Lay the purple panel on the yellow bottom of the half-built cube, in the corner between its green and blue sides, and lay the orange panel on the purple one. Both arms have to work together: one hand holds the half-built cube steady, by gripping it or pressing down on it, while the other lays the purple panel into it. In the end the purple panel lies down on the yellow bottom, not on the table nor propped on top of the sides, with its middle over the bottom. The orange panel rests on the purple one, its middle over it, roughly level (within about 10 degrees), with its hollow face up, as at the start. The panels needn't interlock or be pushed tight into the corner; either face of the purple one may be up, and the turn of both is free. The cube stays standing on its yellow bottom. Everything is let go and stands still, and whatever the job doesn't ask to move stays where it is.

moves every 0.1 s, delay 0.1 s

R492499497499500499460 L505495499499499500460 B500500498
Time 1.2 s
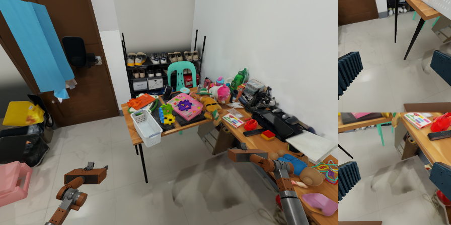C540 R599688391500568573600497502083e606649260 L404702368498569573600500503083e402652235 E500541

R483500494498499498460 L507491498498498500460
R468498490497498498464 L517483496496497499466
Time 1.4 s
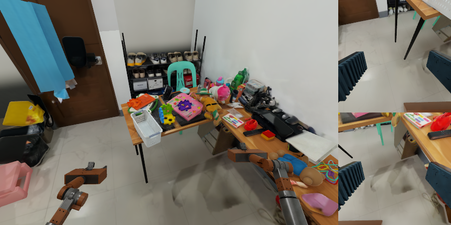C540 R597688390501569572600497502065e603649259 L406700367498570572600500503066e405652235 E500541

R457498486496497497477 L524476493494496499478
R448496485495497497489 L532469493493496498490
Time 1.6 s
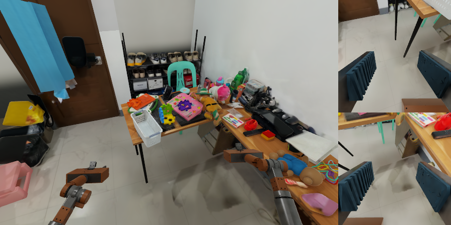C540 R588687388501571570600495504047e598650259 L411695365496573568600500506048e410652237 E500541

R443497482494497496495 L536466492492495498500
R440496482495497496500 L540467492492495498500
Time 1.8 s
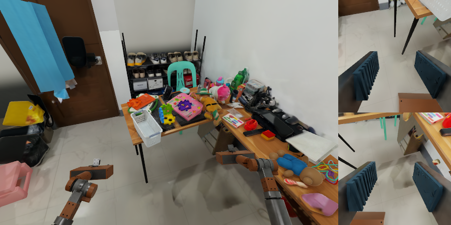C540 R573687382503575566599491506043e588650258 L421687362494579561599499511045e420652242 E500541

R441496482495497497500 L543471491492495498500
R440495482494496497500 L546475490492494498500
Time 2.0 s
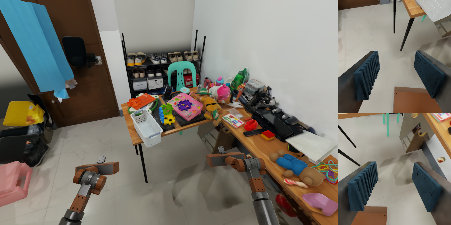C540 R564686378503577563599490508043e582650258 L428682361493582557599499514044e428651245 E500541

R441495482494497496500 L547478489491494498500
R441495483495497496500 L549483489491495497500
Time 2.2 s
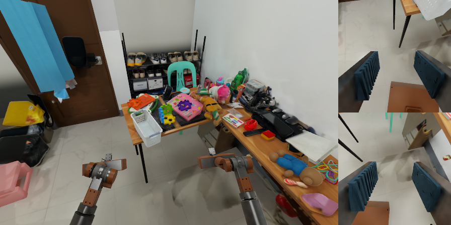C540 R552685374505580560599487510043e573648259 L438678358491585551598499519044e438648249 E500541

R441495482495496497500 L550486489491495498500
R443495482494497497500 L547488488491495498500
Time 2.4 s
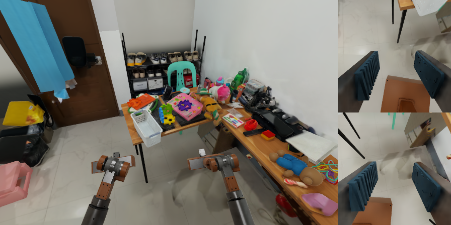C540 R539684370505582557598485513043e565646259 L449675356490589545597499523044e448644253 E500541

R445495483494497496500 L544490489492495498500e516489518
R453495487496497497500 L535492491494496499500e504494519
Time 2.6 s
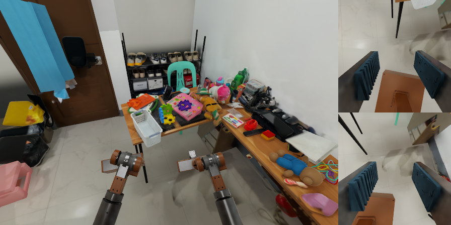C540 R528683366507584553597482515043e558643260 L460672353491592539596498527044e453641256 E500541

R462496489497497498500 L526493494496497500500
R474498492498498498500 L519496496496498499500
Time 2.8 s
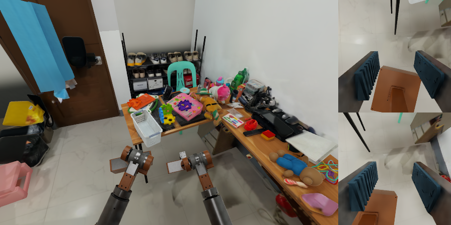C540 R520682363507586551597482517043e552641260 L465671352490593536596500529044e455640259 E500541

R482498494498499499500 L513497497497499499500e494499514
R491499497 L505498499e489502511
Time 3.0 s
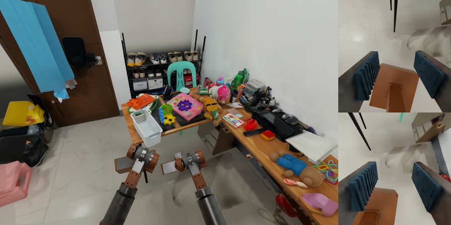C540 R516682362507586550597481518043e550640261 L469670351491594533595498530044e455639261 E500541

R498500500e503501503 L498500502
Re505502502
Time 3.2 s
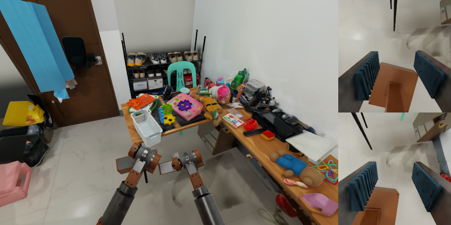C540 R515682362507586550597482518043e550639261 L469670351491594533595499530044e454639262 E500541

hold
hold
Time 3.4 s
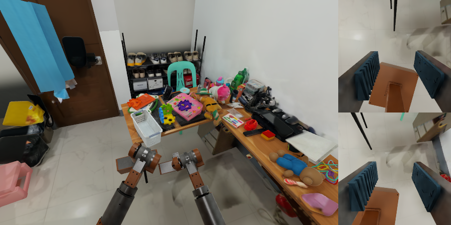C540 R515682362507586550597482518043e550640262 L469670351491594533595499530044e454639262 E500541

B505499500
B510499500
B515498500
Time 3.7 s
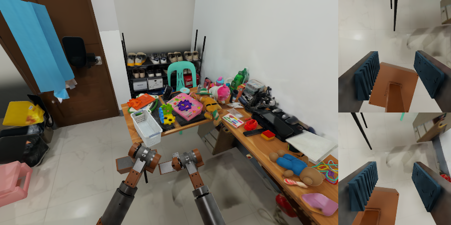C540 R515682362507586550597481518043e550640262 L469670351491594533595499530044e454639263 E500541

B518497500
B519497500
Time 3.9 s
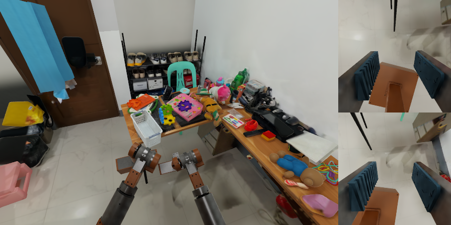C540 R515682362507586550597481518043e550640262 L469670351491594533595499530044e454639262 E500541

B519497500
B518497500
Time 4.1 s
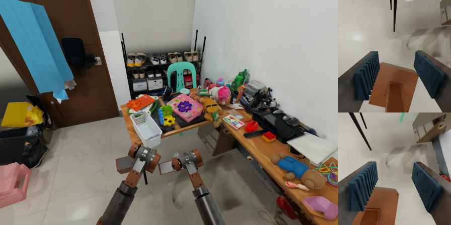C540 R515682362507586550597481518043e550640262 L469670351491594533595499530044e454639262 E500541

B518497500
B518496500
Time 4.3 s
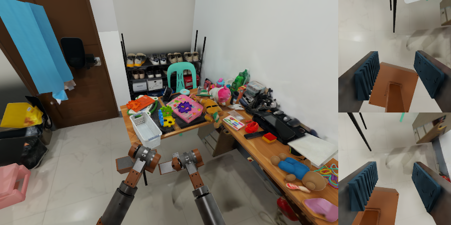C540 R515682362507586550597481518043e550640262 L469670351491594533595499530044e454639262 E500541

B518496500
B519496500
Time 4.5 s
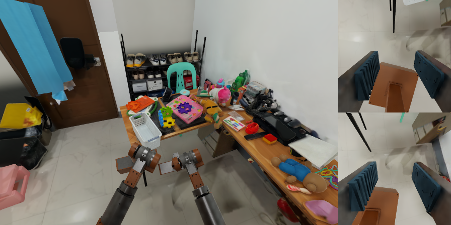C540 R515682362507586550597481518043e550640262 L469670351491594533595499530044e454639262 E500541

B519497500
B519497500
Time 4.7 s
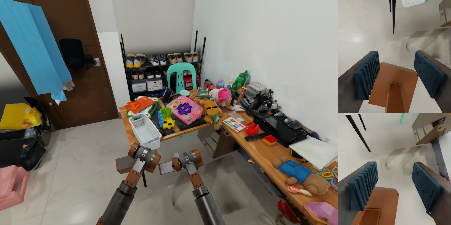C540 R515682362507586550597481518043e550640262 L469670351491594533595499530044e454639262 E500541

B519497500
B518497500
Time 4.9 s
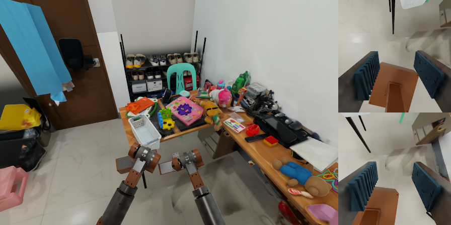C540 R515682362507586550597481518043e550640262 L469670351491594533595499530044e454639262 E500541

B518496500
B518496500
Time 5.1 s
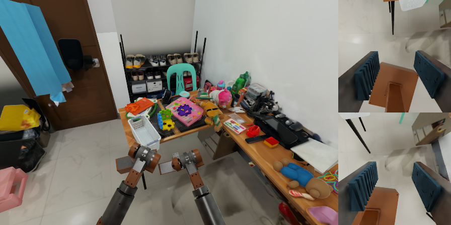C540 R515682362507586550597481518043e550640262 L469670351491594533595499530044e454639262 E500541

B518496500
B519497500
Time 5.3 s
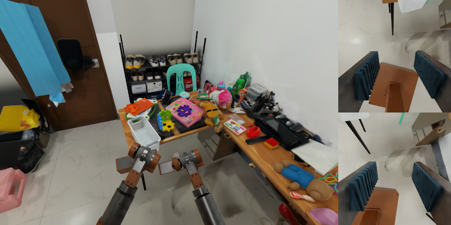C540 R515682362507586550597481518043e550640262 L469670351491594533595499530044e454639262 E500541

B519497500
B519497500
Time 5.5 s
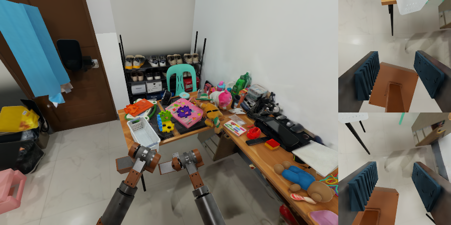C540 R515682362507586550597481518043e550640262 L469670351491594533595499530044e454639262 E500541

B519497500
B518496500
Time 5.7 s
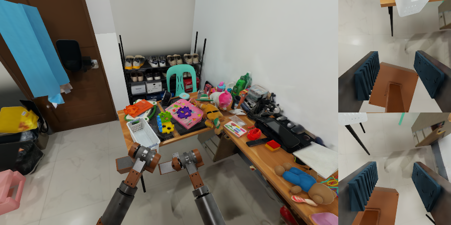C540 R515682362507586550597481518043e550640262 L469670351491594533595499530044e454639262 E500541

B518496500
B518496500
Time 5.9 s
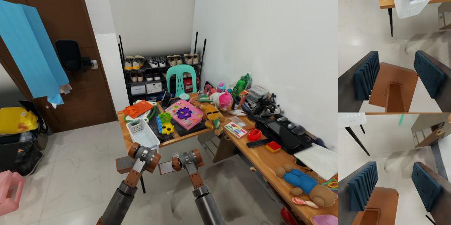C540 R515682362507586550597481518043e550640262 L469670351491594533595499530044e454639262 E500541

B518497500
B518497500
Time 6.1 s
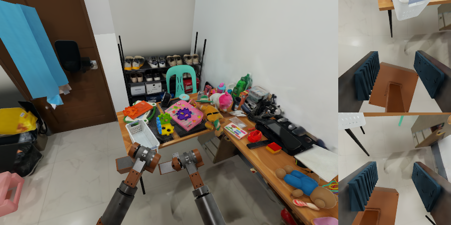C540 R515682362507586550597481518043e550640262 L469670351491594533595499530044e454639262 E500541

B518497500
B518497500
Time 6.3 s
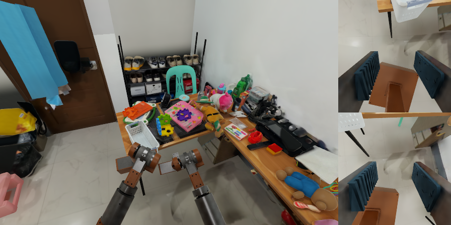C540 R515682362507586550597481518043e550640262 L469670351491594533595499530044e454639262 E500541

B519497500
B519497500
